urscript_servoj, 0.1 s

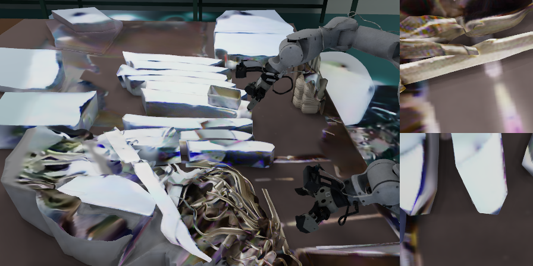R joints 14 -45 -4 -91 2 50 58, 575 -230 186, 54 -3 -84, -5 -100 0, 110. L joints 88 -85 -94 -126 77 -6 -64, 464 248 113, 82 -12 -56, -12 -99 2, 121. Camera 695 974 864, 4 -82 -57, -100 -5 0
servoj([0.2404, -0.7810, -0.0624, -1.5887, 0.0285, 0.8650, 1.0195]) # right
rq_move(23) # right
servoj([1.5375, -1.4773, -1.6412, -2.2072, 1.3456, -0.1025, -1.1134]) # left
rq_move(0) # left

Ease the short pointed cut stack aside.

servoj([0.2414, -0.8077, -0.0633, -1.6235, 0.0328, 0.8892, 1.0256]) # right
